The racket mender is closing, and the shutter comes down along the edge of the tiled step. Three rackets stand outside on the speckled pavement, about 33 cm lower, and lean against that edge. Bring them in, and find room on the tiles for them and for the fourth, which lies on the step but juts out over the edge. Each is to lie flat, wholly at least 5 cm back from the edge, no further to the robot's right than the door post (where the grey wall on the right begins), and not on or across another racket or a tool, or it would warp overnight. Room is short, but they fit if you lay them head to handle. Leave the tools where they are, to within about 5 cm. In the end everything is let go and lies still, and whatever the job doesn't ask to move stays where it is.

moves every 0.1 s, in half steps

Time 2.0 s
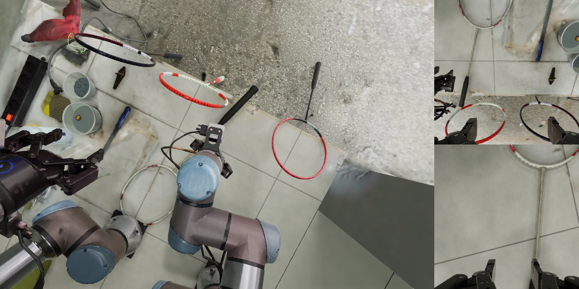C594 R489682236504600507426499567046 L431609246521589541410501544087

R416620564488510508500
R428606554490508507500
R450582537493506504500
R469562523495504504500
R483540513
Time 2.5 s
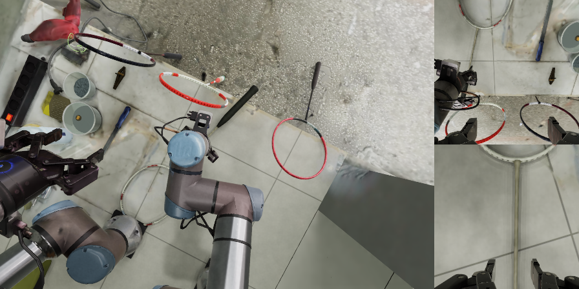C594 R479697243501600501429500570046 L431609246521589541410501544087

R492524509
R495512505
R499506502
R499504502
hold
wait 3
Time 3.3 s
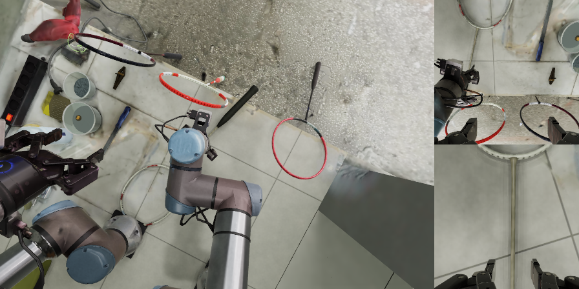C594 R478699244501600501429500570046 L431609246521589541410501544087

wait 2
R500512500
R500526500
R499544498
R499558496
R501556496
R501550496
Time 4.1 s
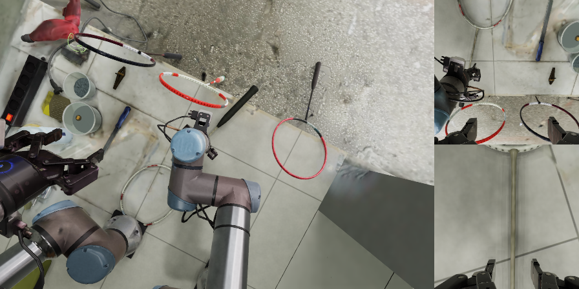C594 R478705244501600501429500570046 L431609246521589541410501544087

R501536498500500500460
R501524498500500500460
R501514498500500500460
R499508498
R499504498500500500469
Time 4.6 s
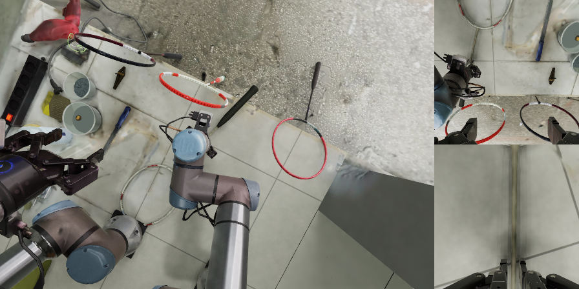C594 R478709244501600501429500570012 L431609246521589541410501544087

R499504498500500500484
R501502498500500500493
R501502498500500500493
R501502498500500500493
hold
R507500502
R515498508
R538498516
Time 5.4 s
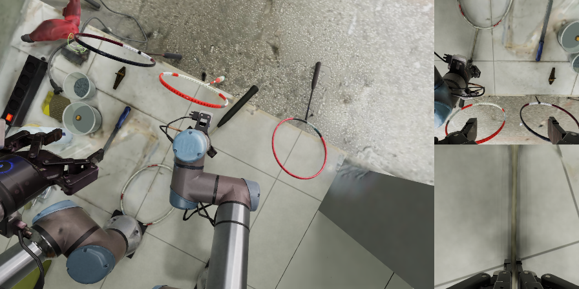C594 R479709244501600502429499570007 L431609246521589541410501544087

R559498525
R591492520498498499493
R614486513498494499493
R627472501497486497493
R634462489496478493493
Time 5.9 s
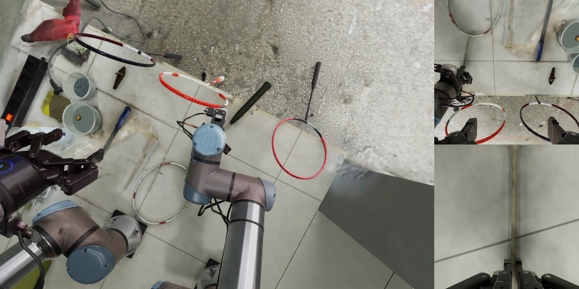C594 R492708246501600501427500569007 L431609246521589541410501544087

R632450483495466489493
R627442480494458485493
R618442477491448484493
R609440475490442480493
R597444468490438480493
